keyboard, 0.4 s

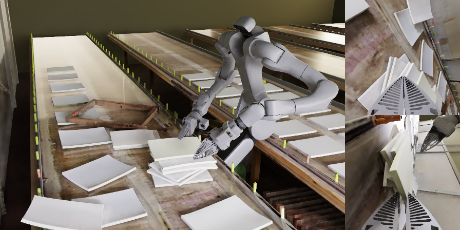R 41 792 1780, -37 23 -90, -9 -97 -21, 16. L 103 741 1484, -74 67 6, -62 -72 32, 0. Camera 875, 0 34 94, 100 0 0

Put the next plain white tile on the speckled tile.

R> r19 k1 j1 x16 L> d1 f1 s1
